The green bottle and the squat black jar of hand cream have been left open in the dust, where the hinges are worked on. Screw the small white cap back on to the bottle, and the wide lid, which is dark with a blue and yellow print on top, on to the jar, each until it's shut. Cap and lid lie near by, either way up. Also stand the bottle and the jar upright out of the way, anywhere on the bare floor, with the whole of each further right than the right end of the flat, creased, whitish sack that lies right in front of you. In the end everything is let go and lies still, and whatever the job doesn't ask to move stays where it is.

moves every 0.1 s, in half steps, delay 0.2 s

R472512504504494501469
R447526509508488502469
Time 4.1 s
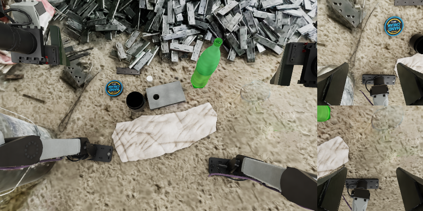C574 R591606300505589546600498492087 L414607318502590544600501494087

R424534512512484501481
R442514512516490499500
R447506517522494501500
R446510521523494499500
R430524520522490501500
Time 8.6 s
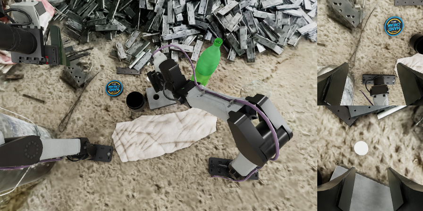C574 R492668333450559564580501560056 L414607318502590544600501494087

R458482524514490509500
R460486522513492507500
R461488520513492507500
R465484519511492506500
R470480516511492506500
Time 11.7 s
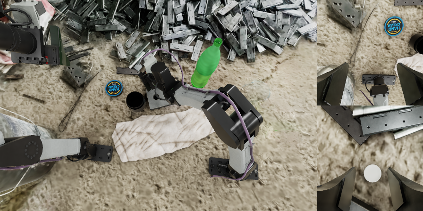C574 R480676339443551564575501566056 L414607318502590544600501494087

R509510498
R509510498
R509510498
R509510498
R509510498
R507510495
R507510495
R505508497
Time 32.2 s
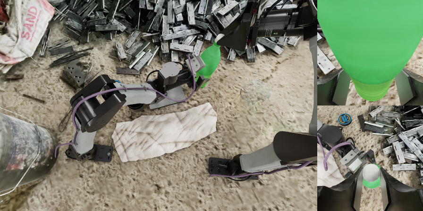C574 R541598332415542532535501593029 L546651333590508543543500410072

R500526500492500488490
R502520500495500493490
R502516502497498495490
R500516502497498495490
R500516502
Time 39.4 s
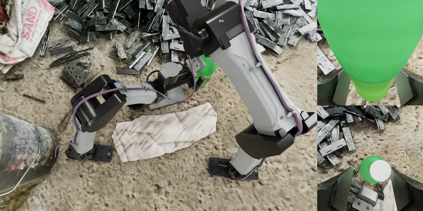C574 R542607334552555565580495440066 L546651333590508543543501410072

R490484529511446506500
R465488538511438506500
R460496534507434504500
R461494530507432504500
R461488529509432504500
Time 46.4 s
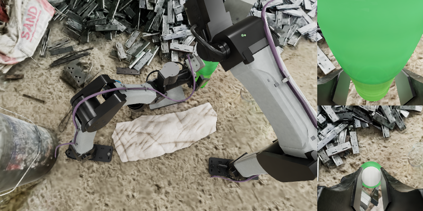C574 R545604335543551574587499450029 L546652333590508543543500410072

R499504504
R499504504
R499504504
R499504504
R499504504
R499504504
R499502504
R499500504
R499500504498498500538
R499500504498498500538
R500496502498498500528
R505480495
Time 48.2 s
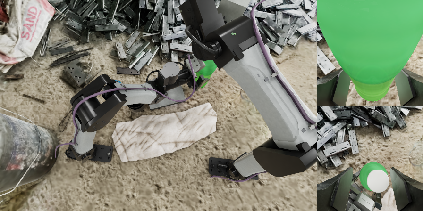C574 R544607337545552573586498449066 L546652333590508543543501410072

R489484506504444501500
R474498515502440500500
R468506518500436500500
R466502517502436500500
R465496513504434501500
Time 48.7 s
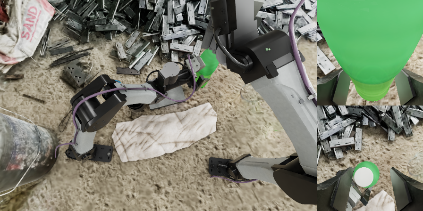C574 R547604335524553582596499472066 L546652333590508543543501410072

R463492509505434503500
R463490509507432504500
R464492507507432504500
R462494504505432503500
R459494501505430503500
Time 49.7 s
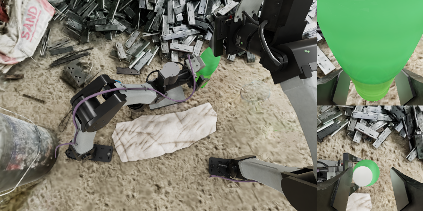C574 R545605336467554577592500539066 L546652333590508543543501410072

R462502494502430502500
R463510490498428502500
R465514484495428503500
R468516479493430503500
R471518475493430505500
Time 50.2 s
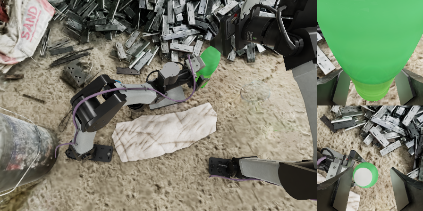C574 R543602337442551564573498568066 L546652333590508543543501410072

R471518471493430505500
R472520467491430506500
R475522464489432506500
R477522464486448507500
R483524464486466507500
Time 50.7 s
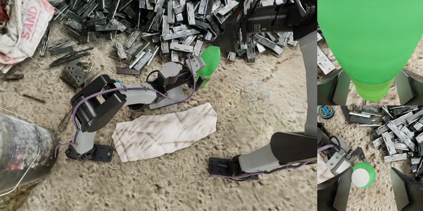C574 R541601338424552540544495590066 L546652333590508543543501410072

R487522466486480507460
R485516474486486509460
R485512483488490510465
R492512498494492507486
R492510498494494507487
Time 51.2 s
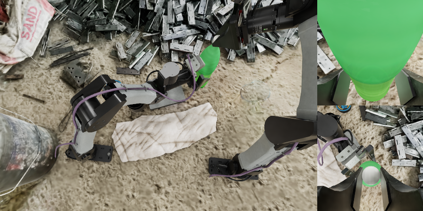C574 R539602334419552526530499596030 L546651333589508544544499410072

R492510498495496505487
R492510498495496503487
R494518501493514503490
R495526503493532503490
R500526508496548501490
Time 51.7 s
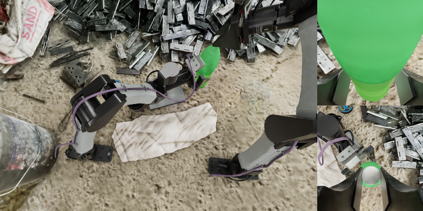C574 R539602333417551524527499596029 L546652333589508544544499410072

R503530515491560496490
R503528523486566497490
R507528524485572495490 L499500504
R510528522484574497490 L499500504
R510528521484576499490 L499500504
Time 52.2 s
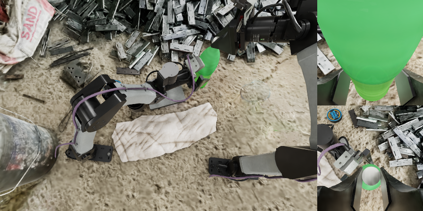C574 R539602333422546543546496589030 L546652333590508542542500409072

R512528519484578499490 L499500504
R515528517485578501490 L499500504
R516528514485578501490
R518528510487580503490
R519528508487580505490
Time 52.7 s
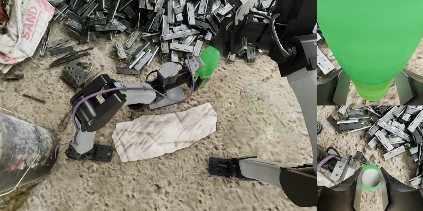C574 R539602335441548565573497568029 L546652333590507542542500409072

R521528507489580506490
R522528505489580506490
R522528501490580508490
R523526499492578509490
R523526497494578509490
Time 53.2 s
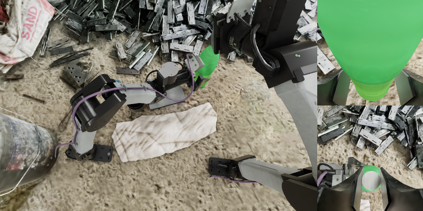C574 R540603337469549581593496538029 L546651333590507542543499410072

R521526496494578509490
R521524496494578507490
R520524494494576509490
R521522490494576509490
R519520488496576509490
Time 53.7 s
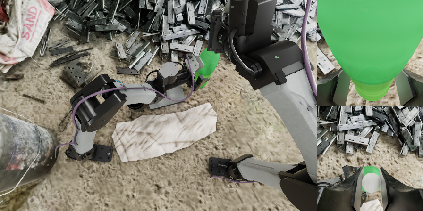C574 R542603338501549587600496501029 L546651333590507542542499409072

R517518485498574508490
R518518483501574506490
R516518483503572507490
R512516482505556505490
R508516481507540506490
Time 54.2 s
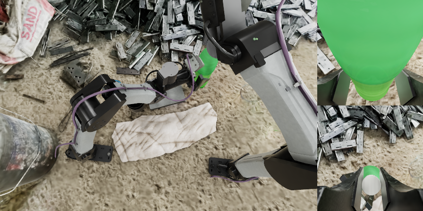C574 R544603339532552579594496465028 L546651333590507543543499410072

R504516482507526506490
R499514487505518505490
R496514489503514505490 L501498504
R494514491503512503490 L499498504
R493514492502510502490 L499496504
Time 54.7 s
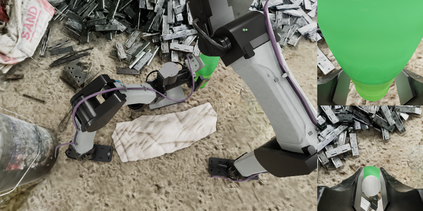C574 R546603338544551574587498450028 L546652333590508542542500409072

R493514492501506504490 L499496504
R493514494 L499496504
R493514494 L499496504
R491516496 L499496504
R491514496 L499496504
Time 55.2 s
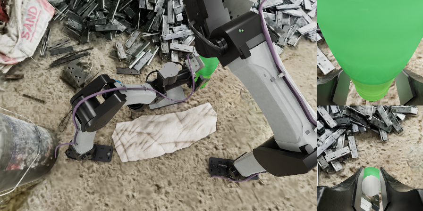C574 R546603338548549573584499446028 L546652333590508542542500409072

R493514496 L499496504
R493514496 L499496504
R491514496 L499498504500498500516
R491514496 L499496504500498500516
R493514496 L499494504500500500513
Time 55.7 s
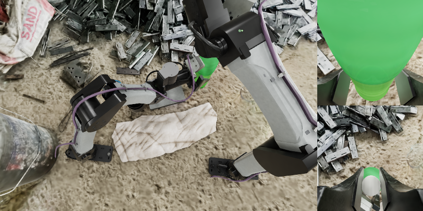C574 R546603337548548573584500445028 L546652333590508542543500409073

R495514497495498503490 L505472503506504491500
R496514499495498503490 L510464502509504488500
R496514499495498503490 L510462500509504488500
R496508499495498503490 L484464488509504488500
R496502499495498503490 L454464476509504488500
R496494499495496503490 L430464463506504489500
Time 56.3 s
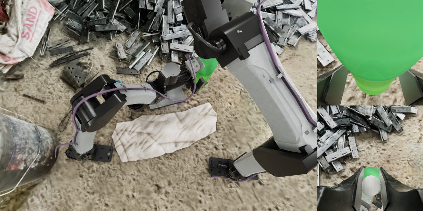C574 R546603337548548573583500445028 L545656333589515544545499411087

R494488499495496503490 L422442461509504488500
R496488499495496503490 L451420481512504482500
R497478497 L452416488508496483500
R497466497 L441426487501488486500
R498456498 L420440483491478492500
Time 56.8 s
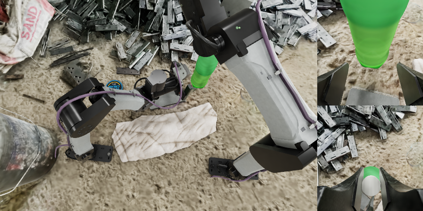C574 R546603337549550572583499444028 L532657326588516544545498411087

R500456498503496503490 L436446494493480492500
R505446497505496503490 L431464508491478496500
R507436497510496502490 L418490511485476501500
R506426499512496503490 L400508509480472506500
R511424498516498501490 L423500508485478503500
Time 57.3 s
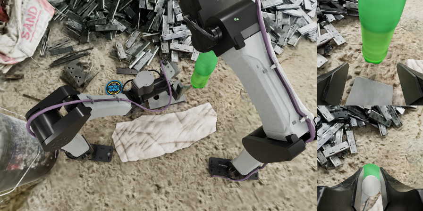C574 R544604337548555569584495445028 L521648324585513551552494415087

R515420497518498502490 L425496508487478501500
R517416496520500502490 L418502509485478503500
R521410498522500503490 L400510509482476506500
R522410501526502502490 L422504510487480503500
R525410499528502502490 L425506506487480505500
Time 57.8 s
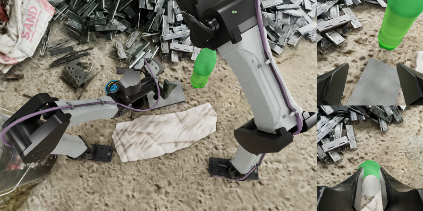C574 R542604337546559566585492447028 L506649326576521561564489424087

R527408500530502502490 L420514503484480507500
R527408500530502502490 L403516506484476509500
R527410500530502502490 L421510504487482505500
R527408500530502502490 L424512500486482507500
R525410499528502502490 L419518497484482509500
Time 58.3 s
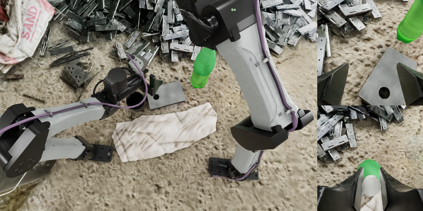C574 R542604337546560565585492448028 L490650329567527569574486434087

R525412499528504502490 L403520496483478511500
R526420502529506500490 L424514494486482507500
R527436506527508498490 L427518488486484509500
R525452507521510496490 L421524485483482511500
R521462509519510498490 L403526483483478513500
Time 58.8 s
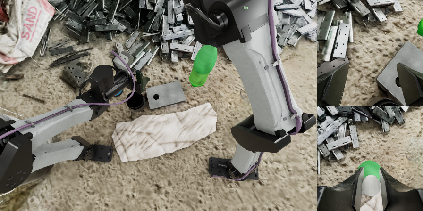C574 R542598336543559569586495450028 L476650331556534575582485445087

R512474511515508499490 L424522484486482509500
R506482511512506501490 L427526478485482511500
R500486510509504504490 L422534471485482513500
R498490508507502504490 L407536468484476517500
R497492503505502505490 L424528474489482514500
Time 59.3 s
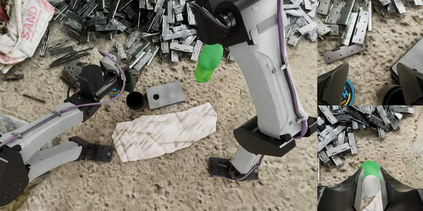C574 R545594336547553571585495448028 L462653330545542579589485457087

R497498503 L431536467488480516500
L430548456486478517500
R500504500 L425554451486474519500
R500506502 L435540462488478516500
R500506502 L453538463491480514500
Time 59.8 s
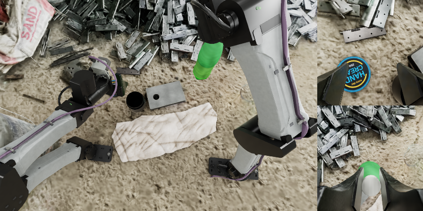C574 R544592337546552572585498447028 L450657326533549581594488469087

R500506500 L465540464493482513500
R500506500 L473542462493484513500
R500506500 L479536465494486509500
R500506500 L482524472496486507500
R500506500 L483520476497486505500
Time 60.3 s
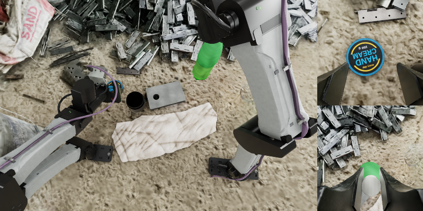C574 R544592337546552572585499447028 L442665319518556581598496481087

R500506500 L486520479497488505500
R500506500 L486522479495490505500
R500506500 L485522476495490505500
R500506500 L487520477495490505500
R500506500 L488516479497492503500
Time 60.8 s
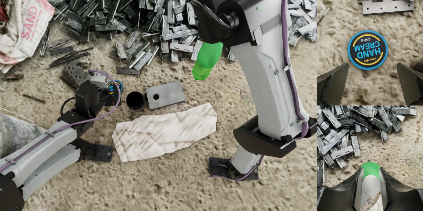C574 R544592337546551572585500447028 L440668316512557581599499486087

R500506500 L489512485498494502500
R500508502 L488510487498494502500
R500508502 L492508490
R498506502 L492508490
R498506502 L492508490
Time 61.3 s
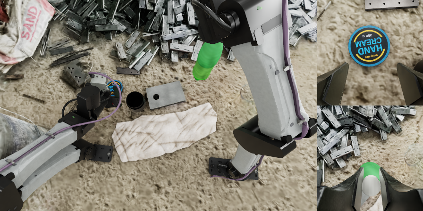C574 R545592336546552572585499447028 L440669315510558581599500489087

R498506502 L494508491
R498506502 L495506493
R498506502 L499504496
R497506503
R497506503
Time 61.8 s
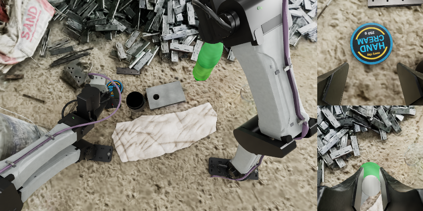C574 R545592336546552572585499447028 L439670314508558581600500490087

R497506503
R498506502
R513500495500504500490 L500514508
R528494485500510500490 L501528515
R554492475500514498490 L502536521
R577490465498518498490 L506528528507502497500
R595484457500518498490 L509504535511502494500
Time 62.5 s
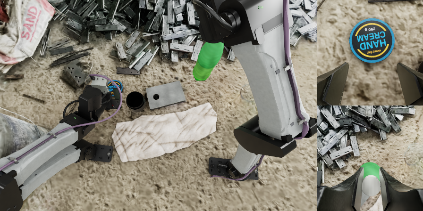C574 R546593336547552571583500445028 L438674313507561579600501490087

R500500500500500500490 L500500500500500500500
R500500500500500500490 L500500500
R483496504 L498498491
R481506502 L497502495
R484508501 L497506495
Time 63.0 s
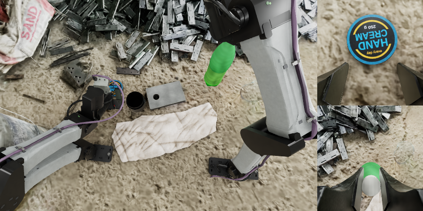C574 R555596336555553564578494438028 L438676313506561579600500491087

R488506497 L497504497
R488506497497496497490
R488506497497496497490
R490506498497496497490
R495506497
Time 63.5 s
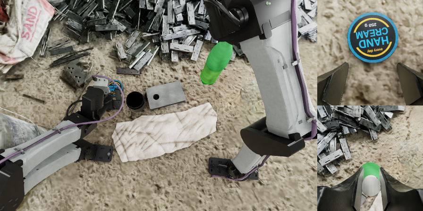C574 R554596336554554565578497438028 L438676313506562578600501491087

R498504498
hold
hold
hold
hold
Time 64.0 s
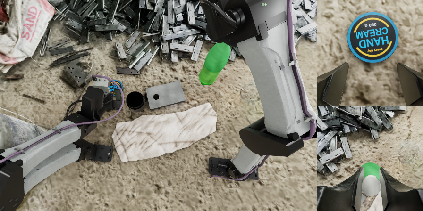C574 R553596336553554565579497439028 L438676313506562578600501491087

hold
hold
hold
hold
R509480494506500501490 L502494502507500497500
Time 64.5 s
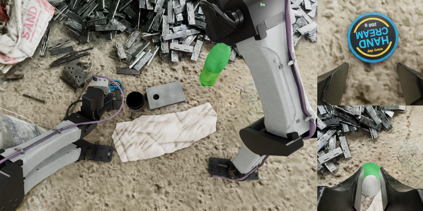C574 R553597336553554565579495439028 L438676313506562578600502491087

R519462490512500503490 L503488505511502496500
R536456483512504503490 L502486509511502496500
R555444473513508505490 L503486515509500498500
R578434461515514505490 L506486522509500498500
R598430453515518505490 L507486526509500498500
R609434448512520503490 L507486526507500497500
R609442448510520502490 L505488526507500497500
